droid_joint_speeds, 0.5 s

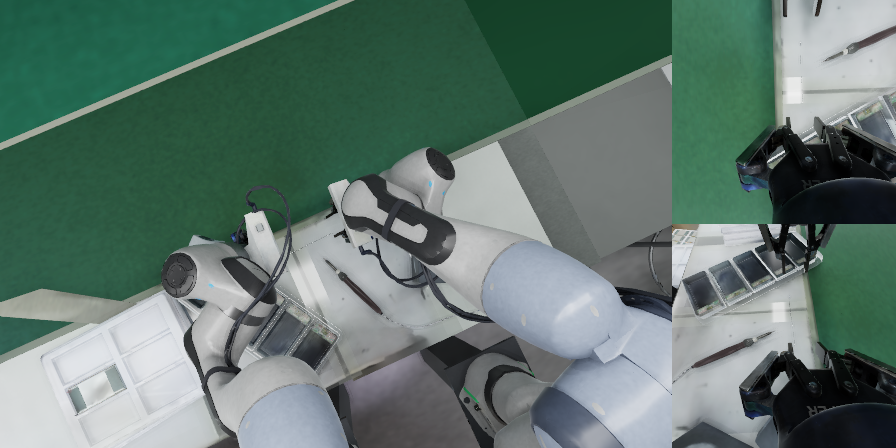R joints 0 17 12 -132 57 143 54, 506 -35 71, 3 58 -81, 100 -3 1, 45. L joints 120 -20 -126 -134 -47 138 -59, 506 149 75, 2 -24 -97, -100 1 -2, 46. Camera 405 8 1032, 11 -5 -99, -42 -91 0

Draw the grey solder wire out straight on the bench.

[-0.06, -0.24, -0.07, 0.00, -0.19, -0.25, 0.16, 0.00, -0.38, 0.37, 0.50, 0.01, 0.52, -0.10, -0.30, 0.00]
